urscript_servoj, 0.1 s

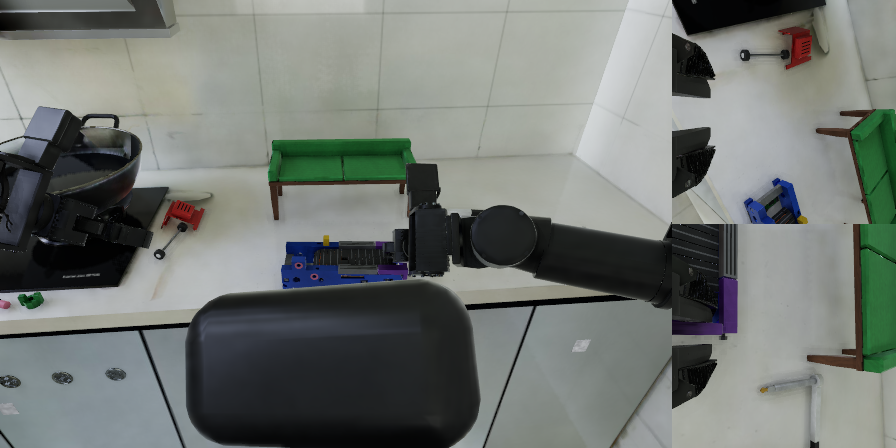R joints -94 -53 91 -116 -128 12 -73, 577 -170 59, 75 -8 -65, -10 -99 0, 20. L joints -128 79 -95 -109 120 67 19, 498 298 180, 66 -30 -69, -42 -91 -1, 27. Camera -67 20 562, 83 -7 -55, -8 -100 0
servoj([-1.6472, -0.9299, 1.5845, -2.0264, -2.2260, 0.2150, -1.2711]) # right
rq_move(192) # right
servoj([-2.2408, 1.3770, -1.6523, -1.9031, 2.0866, 1.1686, 0.3265]) # left
rq_move(171) # left

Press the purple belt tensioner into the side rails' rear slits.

servoj([-1.6568, -0.9437, 1.5827, -2.0646, -2.2522, 0.2243, -1.2904]) # right
rq_move(185) # right
servoj([-2.1725, 1.4329, -1.6854, -1.9466, 1.9627, 1.0406, 0.2691]) # left
rq_move(146) # left
